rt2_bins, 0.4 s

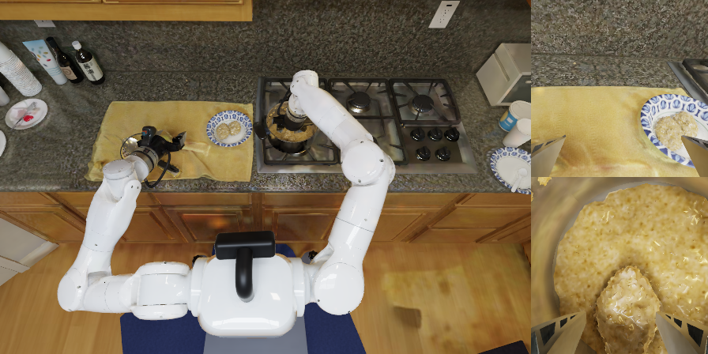R 597 -156 112, 24 10 -97, 0 -100 -10, 47. L 559 262 185, 87 -27 -41, -23 -96 13, 85. Camera -133 -28 1075, 48 -3 -87, -5 -100 1

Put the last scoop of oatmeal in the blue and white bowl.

0 127 127 121 128 132 126 115 128 128 128 128 128 128 0
